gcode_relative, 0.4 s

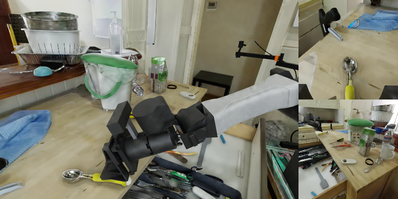R 645 262 52, 88 17 -45, 19 -98 -1, 39. Camera 473 536 412, 22 -87 -44, -96 -27 4

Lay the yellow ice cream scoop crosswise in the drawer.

G91 G1 X2.3 Y1.0 Z-15.3 A0.1 B0.3 C-0.2 S39.3
